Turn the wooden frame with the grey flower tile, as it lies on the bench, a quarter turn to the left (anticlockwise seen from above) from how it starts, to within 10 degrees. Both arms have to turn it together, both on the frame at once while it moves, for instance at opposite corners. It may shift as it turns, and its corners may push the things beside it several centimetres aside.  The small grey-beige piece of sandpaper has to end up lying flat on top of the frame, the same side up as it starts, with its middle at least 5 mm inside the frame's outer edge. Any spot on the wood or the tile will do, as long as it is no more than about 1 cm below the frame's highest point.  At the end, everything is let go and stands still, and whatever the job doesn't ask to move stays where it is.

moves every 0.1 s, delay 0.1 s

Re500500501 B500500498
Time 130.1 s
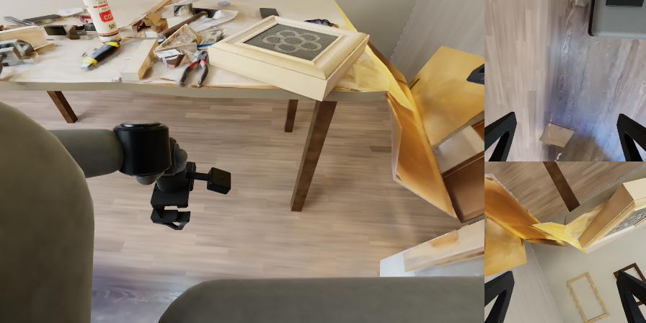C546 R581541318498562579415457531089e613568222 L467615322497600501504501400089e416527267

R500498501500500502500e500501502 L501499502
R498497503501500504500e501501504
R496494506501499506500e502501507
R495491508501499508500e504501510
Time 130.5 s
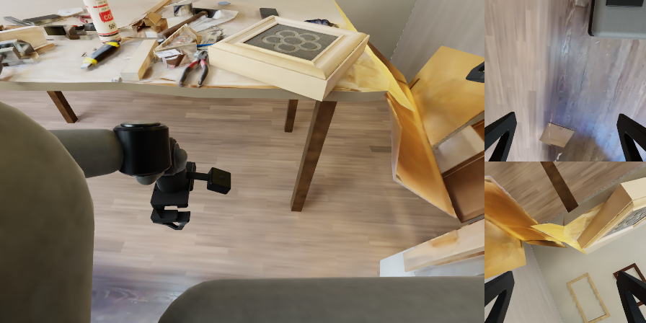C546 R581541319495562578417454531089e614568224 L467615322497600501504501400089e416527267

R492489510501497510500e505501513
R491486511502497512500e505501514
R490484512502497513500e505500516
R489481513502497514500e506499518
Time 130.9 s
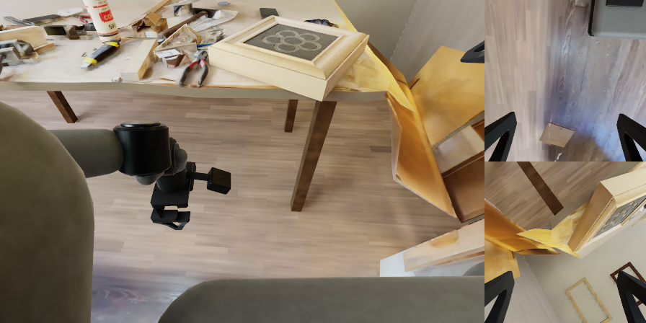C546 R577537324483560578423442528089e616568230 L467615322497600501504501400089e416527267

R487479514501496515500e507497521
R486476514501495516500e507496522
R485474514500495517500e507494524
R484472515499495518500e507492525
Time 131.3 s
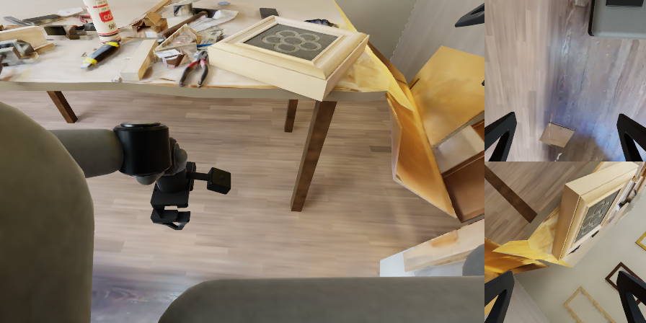C546 R572530330465556575436427524089e618566238 L467615322497600501504501400089e416527267

R482471515498495518500e507490526
R481470515498495517500e507488526
R480469514497495517500e506485526
R479468513495495517500e506483527
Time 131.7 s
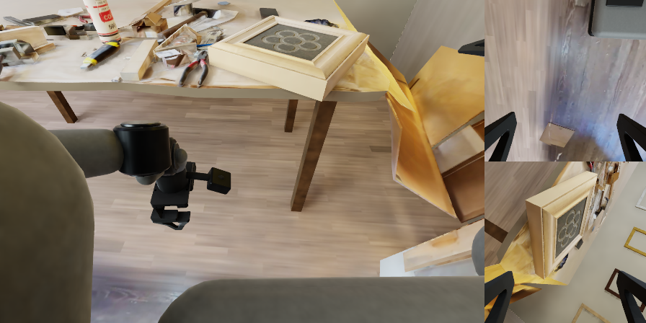C546 R563519337444548567457414526089e621560249 L467615322497600501504501400089e416527267

R478468513494495516500e505480527
R477468512493495516500e504478526
R476469511492496515500e503476524
R475471510491497514500e502473522
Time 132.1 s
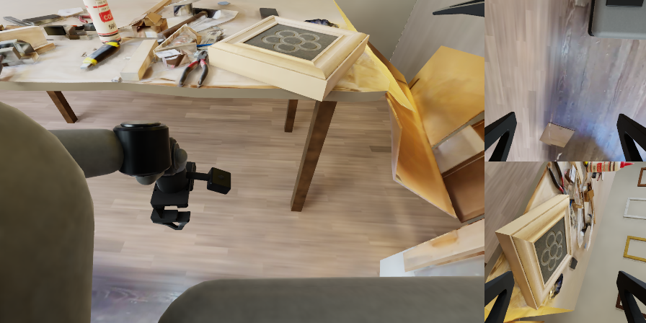C546 R555510342432544558473410535089e622553258 L467615322497600501504501400089e416527267

R474473508490497512500e501471520
R474476507488498511500e500469519
R474479506487499509500e498468516
R473482504487500508500e497466514
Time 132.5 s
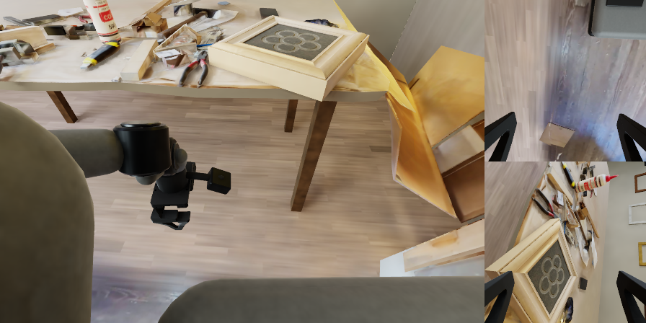C546 R544504346423543548485415551089e622541265 L467615322497600501504501400089e416527267

R474486502486502506500e496466510
R476491501485503504500e495465507
R477494499485504503500e494465504
R480498497485505502500e494466501
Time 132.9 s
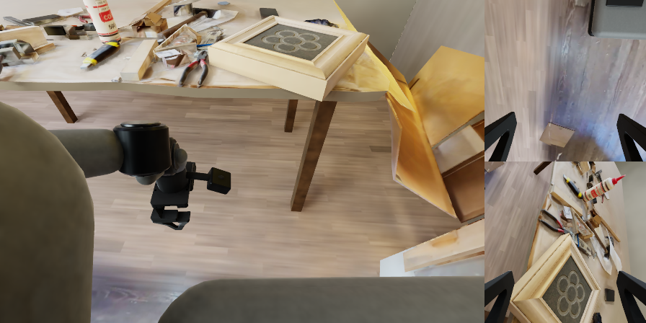C546 R535503348422548540493429571089e621528268 L467615322497600501504501400089e416527267

R482503494485507500500e493467498
R486507493485508498500e492467495
R489511491485509497500e491468492
R493513489486510496500e491470489
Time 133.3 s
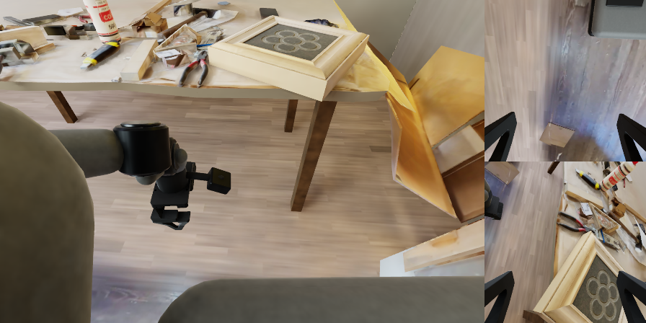C546 R529508346427558535501449586089e618516266 L467615322497600501504501400089e416527267

R497516487486511495500e491472487
R501518485486511494500e491474485
R505519483487512493500e491476483
R508519481488512493500e491478482
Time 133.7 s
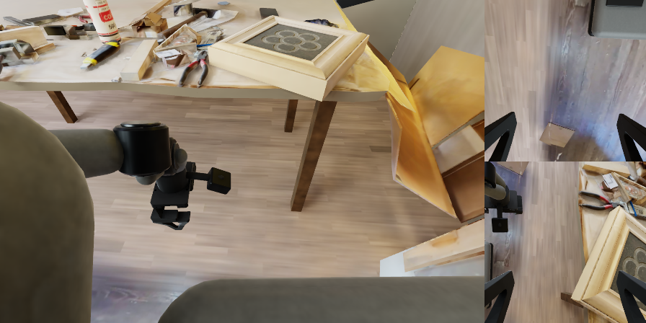C546 R530518340438572532512469594089e614506261 L467615322497600501504501400089e416527267

R511520479489512492500e491481481
R515521479489513492500e491483480
R517521477489513492500e491485480
R518520476490513492500e492487480
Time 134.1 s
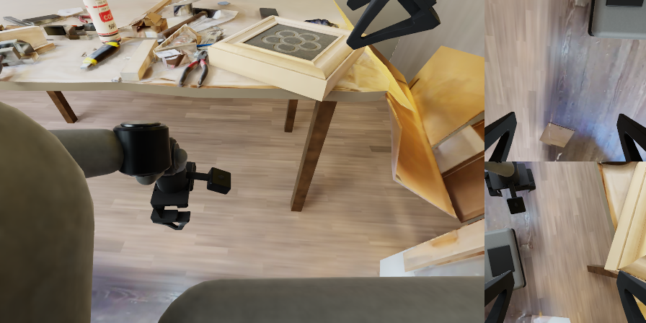C546 R536529332452583527527484595089e611499253 L467615322497600501504501400089e416527267

R519518476491512492500e492489480
R519518475492512492500e493491480
R519516476492511492500e494493481
R519515476493510493500e494495482
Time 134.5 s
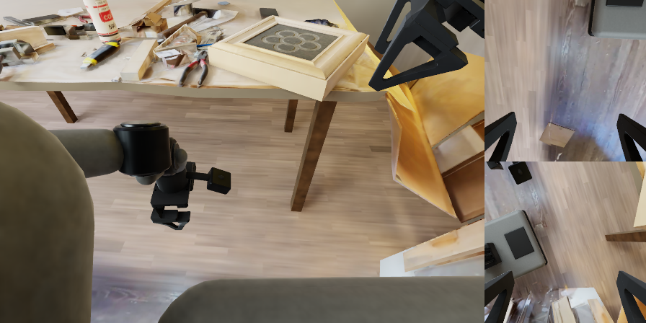C546 R545537322466591523542493591089e609496246 L467615322497600501504501400089e416527267

R518514476493510494500e495496483
R517513477494509494500e495497484
R515512478494508494500e495498487
R514509481495507494500e496498488
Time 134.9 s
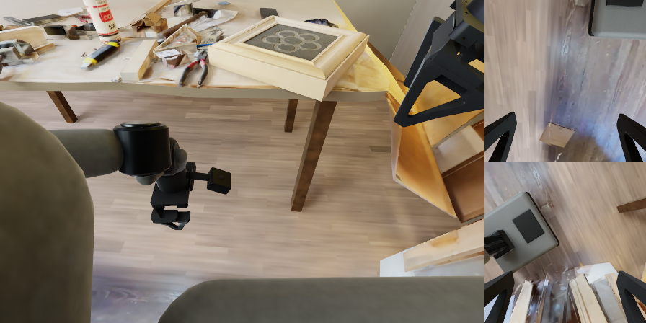C546 R552544313475595517553499585089e607495239 L467615322497600501504501400089e416527267

R512508483496506495500e497499490
R510506486497505496500e497500491
R508505488497504497500e498500493
R505504491497502498500e498500495
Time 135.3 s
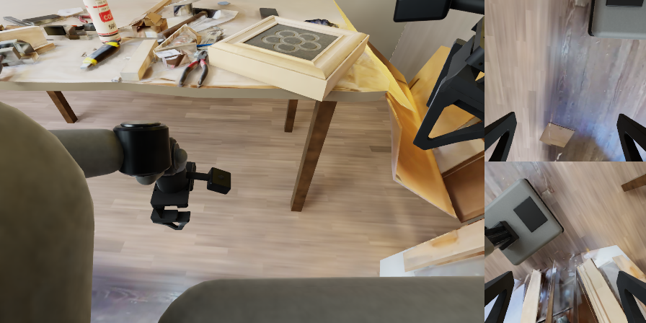C546 R557547308482597513560500580089e606494236 L467615322497600501504501400089e416527267

R502502495e499500498
R501501497e499500499
hold
hold
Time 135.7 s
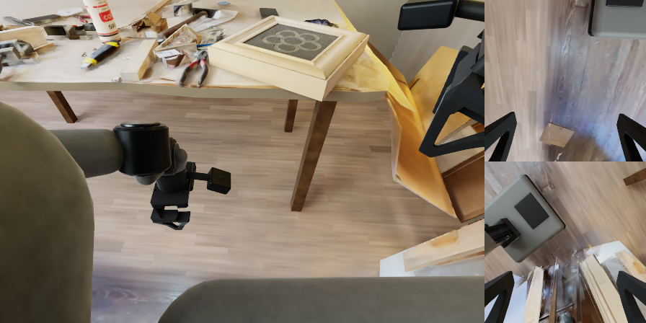C546 R558547307482598513560500580089e606495235 L467615322497600501504501400089e416526266

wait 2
L503478505500504499500
L505457510499507498500
L506441517500509497500
L505442516500509497500
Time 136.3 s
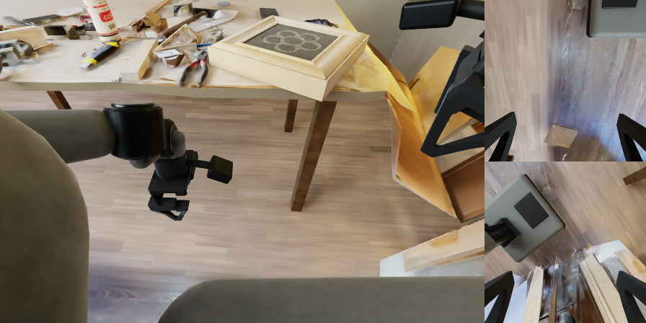C546 R558547307482598513560500580089e606495234 L469599326501600499494499400089e417519264

L506445512499509498500e508469489
L505445513500509498500e509470491
L506442516501509498500
L508442515500509497500
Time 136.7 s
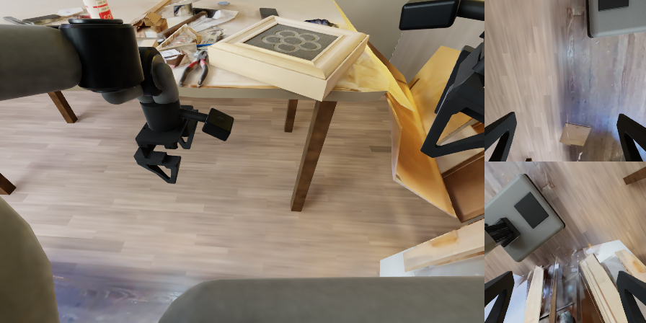C546 R558547307482598513560500580089e606495234 L471580331504600498484499401089e418511261

L508447516499509497500
L510451516499509498500
L514459522499510497500e512491517
L517465527498511497500e515493524
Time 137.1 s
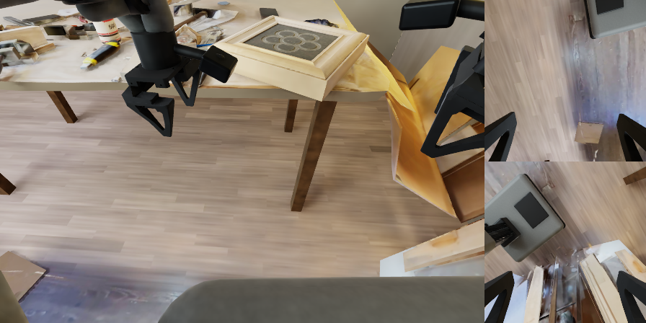C546 R558547307483598513560500580089e606495234 L474560339508600497472499404089e421507265

L518475530499510497500
L522485529499510497500
L519490527499509498500
L518497528498508498500e521501529
